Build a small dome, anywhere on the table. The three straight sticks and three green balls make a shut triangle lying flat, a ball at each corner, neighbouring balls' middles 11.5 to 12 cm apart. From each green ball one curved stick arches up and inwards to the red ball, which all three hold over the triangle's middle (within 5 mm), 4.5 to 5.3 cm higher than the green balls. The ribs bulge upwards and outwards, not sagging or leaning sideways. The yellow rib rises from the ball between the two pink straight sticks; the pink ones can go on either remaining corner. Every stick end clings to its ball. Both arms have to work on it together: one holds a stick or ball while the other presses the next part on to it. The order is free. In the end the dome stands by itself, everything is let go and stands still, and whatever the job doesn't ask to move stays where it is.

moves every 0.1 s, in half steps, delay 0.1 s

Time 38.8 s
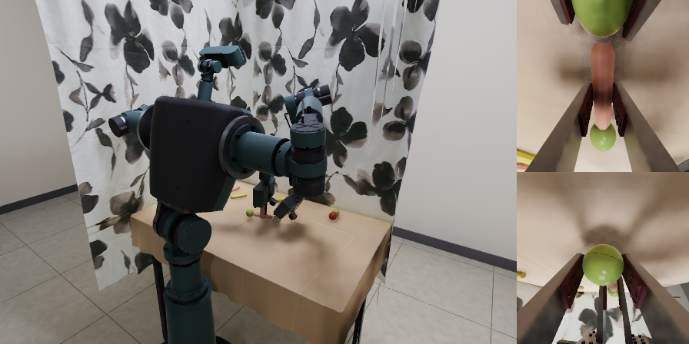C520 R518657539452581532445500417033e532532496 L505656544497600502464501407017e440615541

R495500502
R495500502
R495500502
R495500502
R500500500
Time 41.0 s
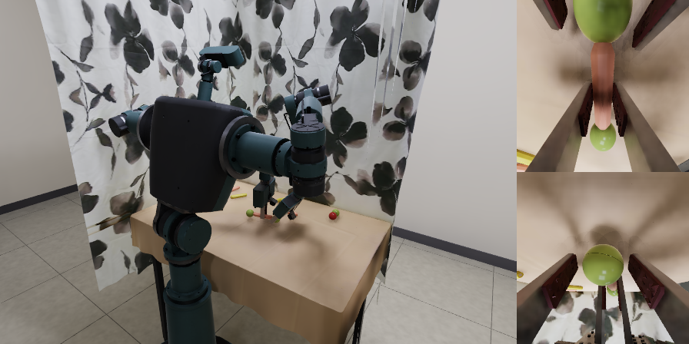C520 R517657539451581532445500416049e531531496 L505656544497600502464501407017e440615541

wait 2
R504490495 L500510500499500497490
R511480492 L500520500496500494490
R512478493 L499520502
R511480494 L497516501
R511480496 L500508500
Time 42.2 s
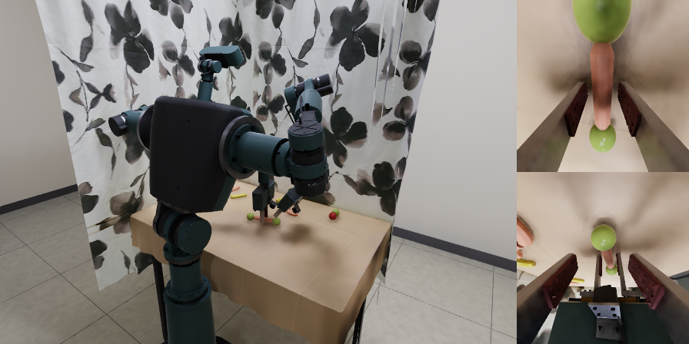C520 R521648537451581532446500416049e531524493 L505660543501600500464500407032e438617539

R505472498 L500488500
R504470500 L500476500
R503478499 L500472500
R503486499 L500472500e511488485
R503488499 L500474500e511488485
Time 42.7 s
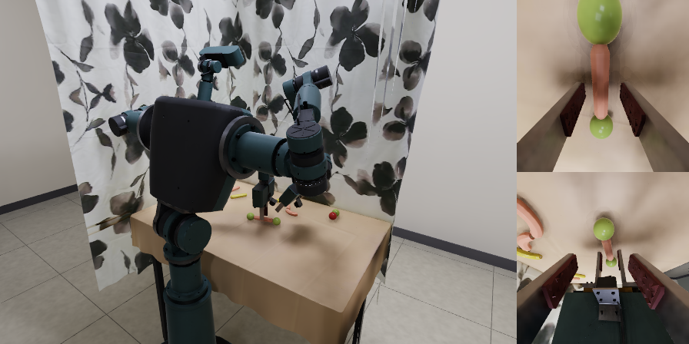C520 R522642536451581532445501416049e530519491 L505655544501600500463500407033e439615538

R500488500 L501472498
R500490500 L500472500
R503490499 L500476500
R503492499 L500480500
R500494500 L500480500
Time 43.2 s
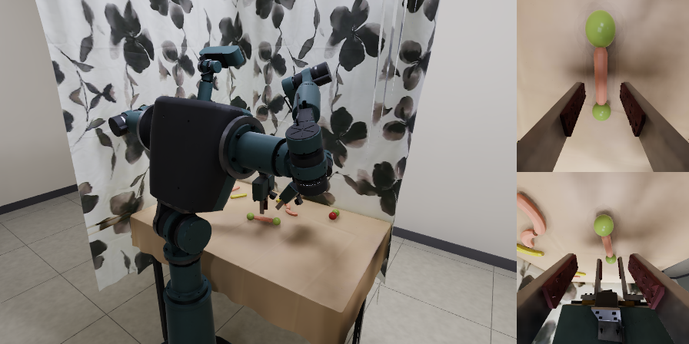C520 R523639536451581532445501416049e529517490 L505648543500600500464500407033e441613536

R500494500 L500482500
R500494500 L500484500
R500496500 L500486500
R501496498 L502486501
L502488501
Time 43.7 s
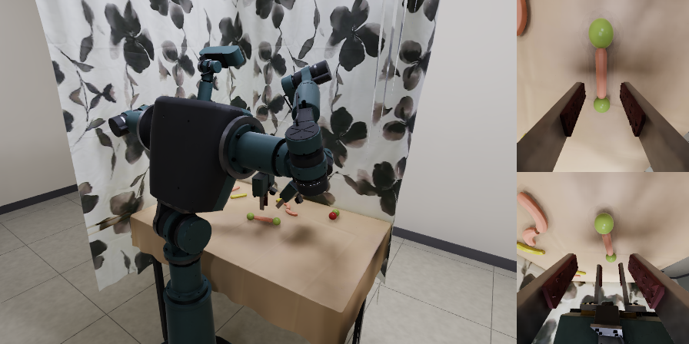C520 R523638536451581532445501416049e529516490 L505644543500600500464500407033e443611536

R500496500 L500490500
L500490500
R500498500 L500490500
R500498500 L500492500
R502498501 L500494500
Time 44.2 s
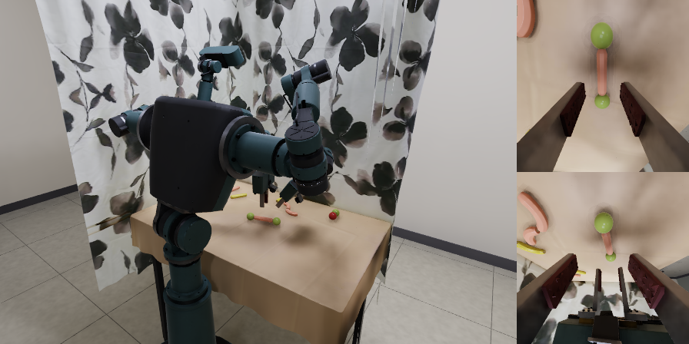C520 R523637536451581532445501416049e529516489 L505642543500600500464500407033e444610536

R502498501 L500494500
R500498500 L500494500
L500496500
R500498500 L500496500e503498512
L500494500e502498514
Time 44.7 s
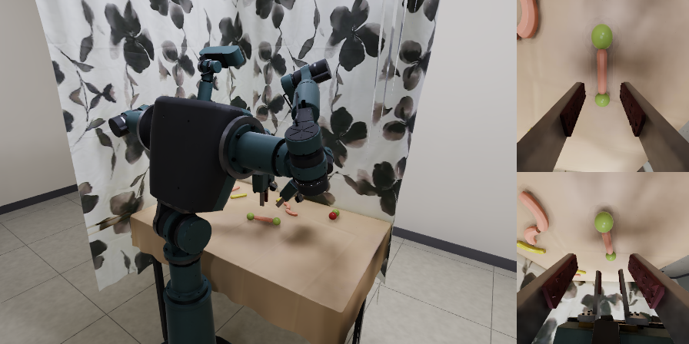C520 R523637536451581533445501416049e529515489 L506640543501600499464500407033e445609536

R500498500 L500494500
L500496500
R501498498 L500496500
L500494500
R500498500 L500494500
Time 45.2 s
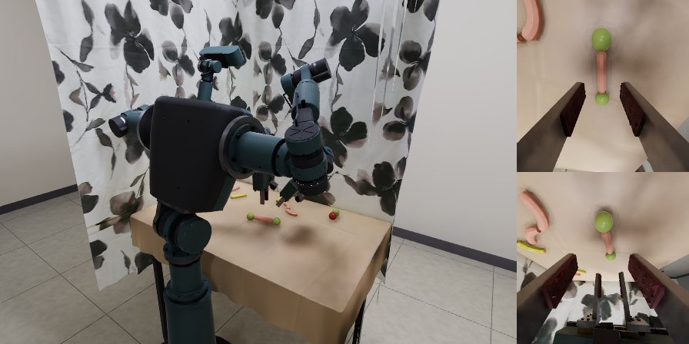C520 R523636536451581532445501416049e528515489 L505638543501600500464500407033e445609537

L500494500
hold
hold
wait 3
L499502506500498500500e499500502
L500506524500492500500e499500506
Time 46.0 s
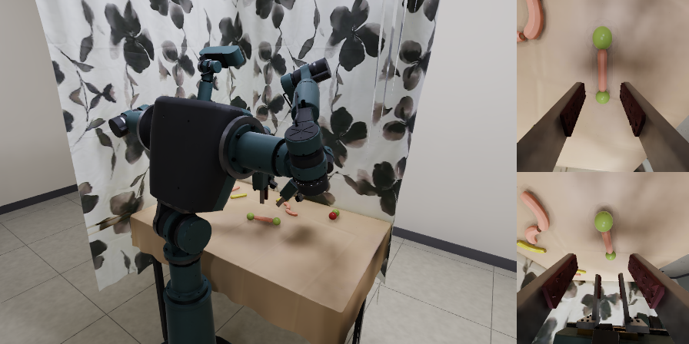C520 R523636536451581532445501416049e528515489 L505638544500600500464500407033e445609538

L498514546499482502500e499502515
L496518569499476502500e498502523
L492522593501470503500e495502529
L486524610502462501500e495502535
L477524620500458500500e493504539
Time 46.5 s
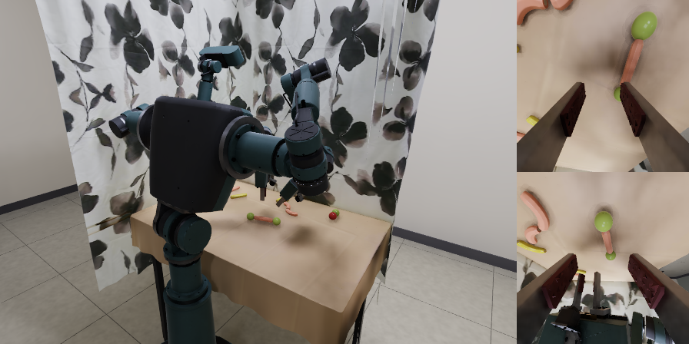C520 R523636536451581532445501416049e528515489 L504643563499600499488499401033e445609544

L467524628502456501500e492500540
L456524636502454501500e492498540
L445522640502452501500e493496543
L440518633502452501500e494494541
L433514625501452498500e492492540
